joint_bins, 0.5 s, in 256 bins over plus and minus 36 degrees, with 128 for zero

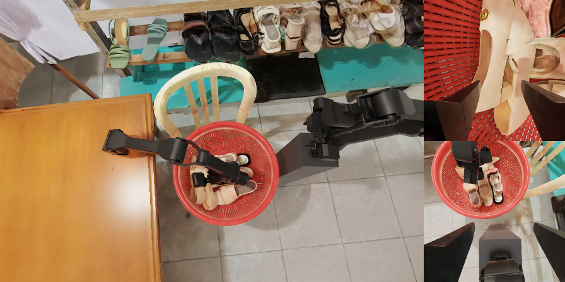R joints 5 41 62 -87 3 6, -3 -276 203, 1 41 -91, 100 -3 0, 71. L joints -13 160 105 -59 13 -110, -117 59 -185, -12 44 -89, 15 -88 -46, 50. Camera -229 16 921, 27 2 -96, 1 -100 -1

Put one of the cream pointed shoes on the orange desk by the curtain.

128 128 128 128 128 128 210 126 136 127 135 130 128 122
